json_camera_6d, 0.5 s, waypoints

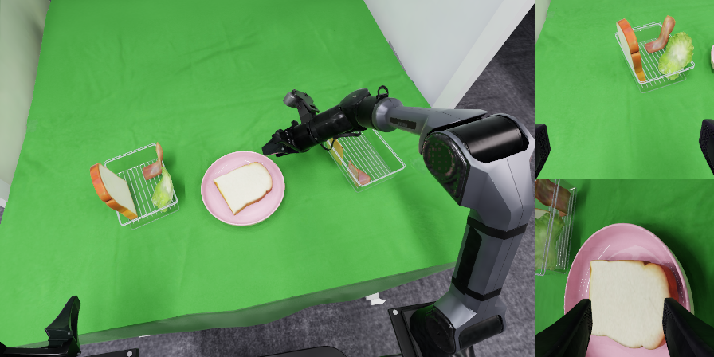R 12 -67 718, -76 29 58, 59 -5 80, 46. L -320 177 407, -17 -46 87, 99 -11 13, 100. Camera 692, 0 -50 -87
{"right": {"position": [0.012, -0.067, 0.718], "rotation": [-0.266, -0.955, 0.133, 0.593, -0.053, 0.804], "gripper": 0.046}, "left": {"position": [-0.320, 0.177, 0.407], "rotation": [-0.036, -0.882, -0.469, 0.985, -0.110, 0.131], "gripper": 0.100}}

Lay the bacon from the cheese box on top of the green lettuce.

{"right": {"position": [0.058, -0.061, 0.705], "rotation": [-0.321, -0.934, 0.154, 0.755, -0.155, 0.637], "gripper": 0.046}, "left": {"position": [-0.316, 0.101, 0.419], "rotation": [-0.205, -0.944, -0.258, 0.974, -0.224, 0.047], "gripper": 0.075}}
